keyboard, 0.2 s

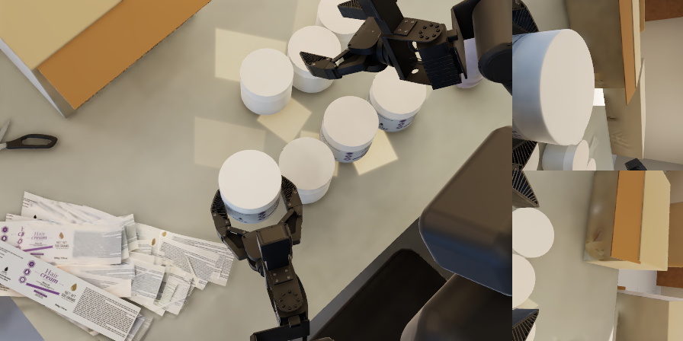R 102 993 589, -67 57 48, 59 1 81, 108. L -15 1075 348, -27 23 93, 96 0 28, 99. Camera 1214, 0 95 32, 100 0 0

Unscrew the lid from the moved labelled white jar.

R> a39 s23 k4 q3 j5 L> a28 w36 q1 x40
